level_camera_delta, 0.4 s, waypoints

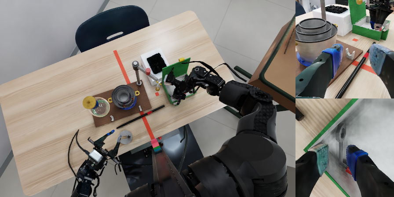R 135 731 167, -32 93 -18, 34 29 90, 18. L -131 626 -25, 59 -5 81, 81 -2 -59, 32. Camera 770, 0 98 20, 100 0 0

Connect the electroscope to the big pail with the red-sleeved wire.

R497518501500499500501 L500501501501500500499
